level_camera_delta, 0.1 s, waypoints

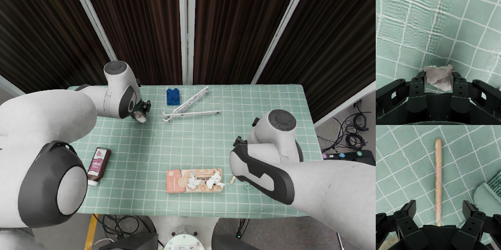R 238 794 218, 0 100 0, 87 0 -49, 74. L -225 831 413, 0 100 -1, 97 0 25, 35. Camera 881, 0 92 40, 100 0 0

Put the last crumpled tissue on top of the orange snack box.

R500500500500500500499 L500497501500500499493
